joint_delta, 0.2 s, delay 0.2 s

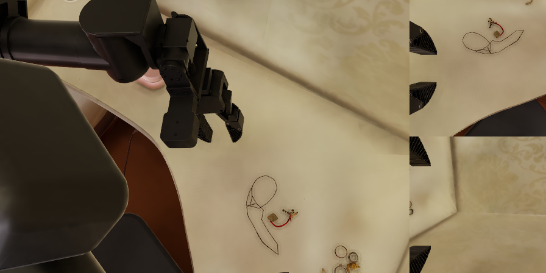R joints 72 -7 -8 -148 -8 -3 6, 267 -235 195, 95 13 -28, 14 -99 2, 105. L joints -16 40 -38 -123 -44 4 -84, 348 82 82, 11 -32 -94, -67 67 -30, 41. Camera 102 -175 954, 23 29 -93, 78 -63 0

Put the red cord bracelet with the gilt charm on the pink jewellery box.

L310345301656426368421501
